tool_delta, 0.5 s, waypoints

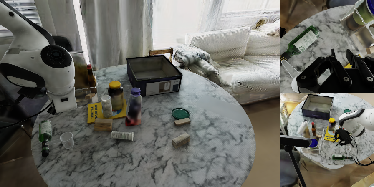R -324 456 551, -35 83 44, 34 -32 88, 34. Camera 566, 0 57 82, 100 -1 0

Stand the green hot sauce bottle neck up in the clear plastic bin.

R532401497474506588499
